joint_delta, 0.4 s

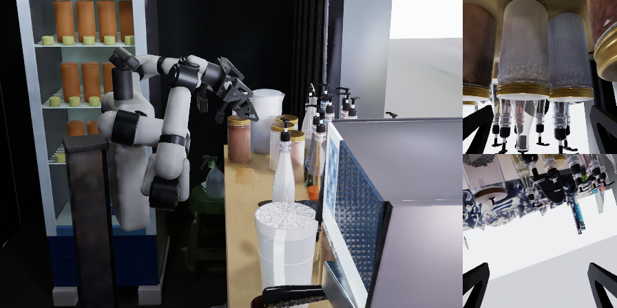R joints 14 68 111 -140 26 -48 -92, 279 -244 419, 93 3 -38, 9 95 30, 89. L joints 36 121 81 -128 -31 -38 -37, 488 163 204, 71 -16 -69, 23 97 1, 89. Camera -304 -1635 767, 34 87 -34, 93 -36 0

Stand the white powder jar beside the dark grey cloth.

L519552508495512574473501
